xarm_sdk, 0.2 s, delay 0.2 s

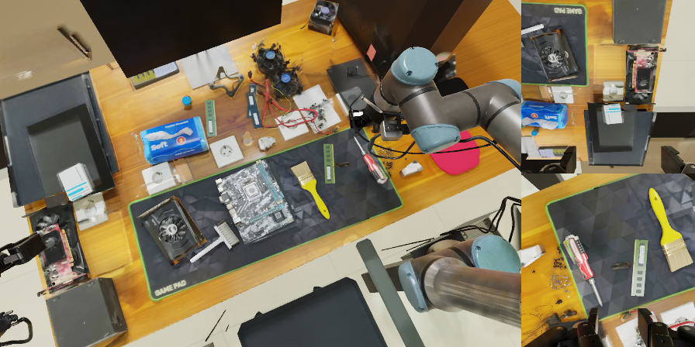R 419 -320 197, 8 0 -100, 35 93 2, 46. L 371 476 438, 50 -2 -87, 0 100 -2, 88. Camera 126 109 1082, 30 -13 -95, -38 -92 0
right.set_servo_cartesian([419.2, -319.5, 196.5, 178.6, 4.2, 159.1])
right.set_gripper_position(443)
left.set_servo_cartesian([371.4, 476.4, 438.5, -178.8, 29.7, -179.5])
left.set_gripper_position(850)

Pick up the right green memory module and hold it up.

right.set_servo_cartesian([434.1, -257.1, 79.8, 179.8, 0.0, 155.0])
right.set_gripper_position(389)
